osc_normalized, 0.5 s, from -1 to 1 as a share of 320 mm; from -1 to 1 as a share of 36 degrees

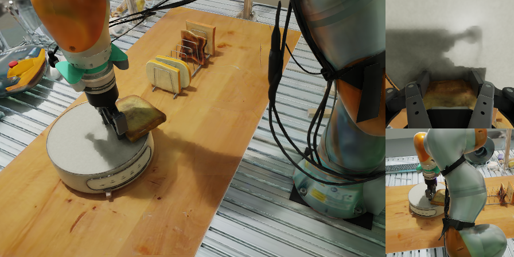R 567 142 100, -1 0 -100, 91 -42 0, 68. Camera 99 568 744, 32 -59 -74, -90 -44 -4

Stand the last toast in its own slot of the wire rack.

[-0.012, -0.030, 0.119, 0.211, 0.068, -0.252, -0.24]
